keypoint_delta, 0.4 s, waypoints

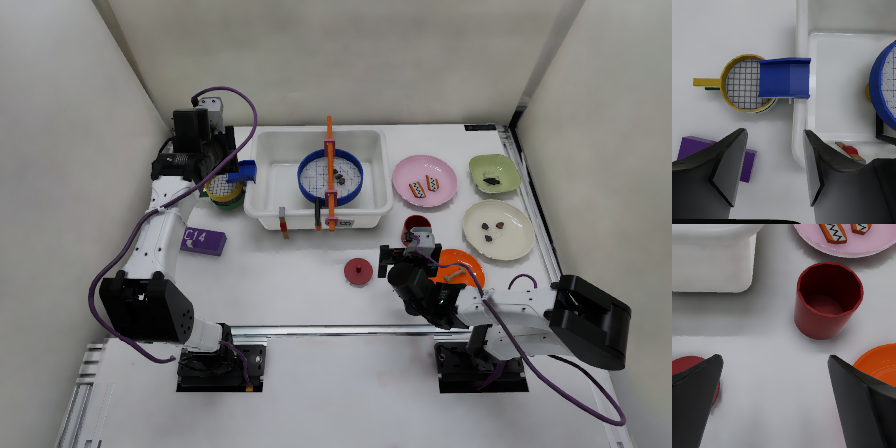R 167 858 441, -2 28 96, 100 -2 3, 86. L -266 689 596, -3 61 79, 100 -3 5, 46. Camera 959, 0 85 52, 100 0 0

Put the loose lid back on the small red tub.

R487481487424563403407558501 L500500500505500500496500499
